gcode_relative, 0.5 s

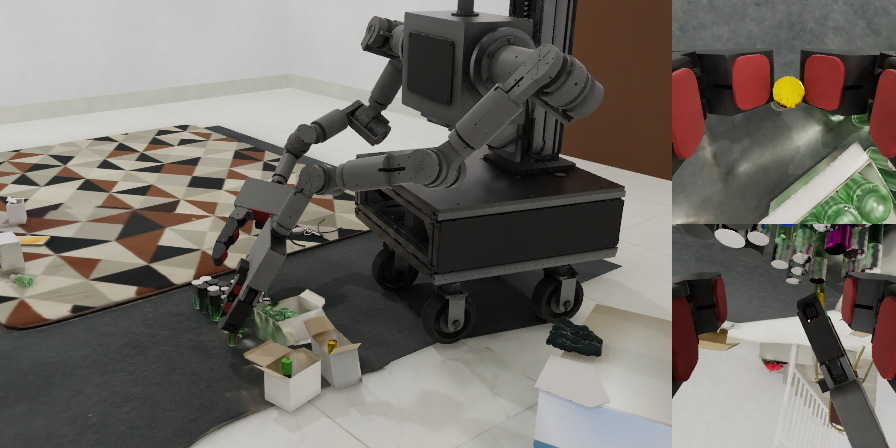R 546 -186 144, 55 66 -50, -81 57 -13, 106. L 634 15 68, 45 -22 -87, -31 -95 7, 2. Camera 941 1679 947, -32 -88 -34, -94 34 0

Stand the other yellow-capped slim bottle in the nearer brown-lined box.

T2 G91 G1 X-1.7 Y-2.4 Z36.3 A0.0 B-0.1 C-0.1 S0.0
